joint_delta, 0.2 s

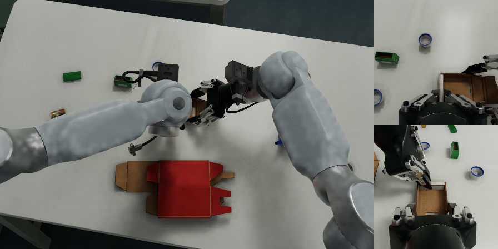R joints 5 72 -42 39 22 -4 -68, 636 -15 10, 0 67 -74, 100 1 1, 61. L joints -23 -74 77 -72 -146 22 -60, 631 30 15, 38 1 -93, 1 -100 -1, 8. Camera 104 -50 1204, 38 3 -92, 7 -100 0

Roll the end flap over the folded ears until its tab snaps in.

R500500500500500500500493 L499501497500500501502492
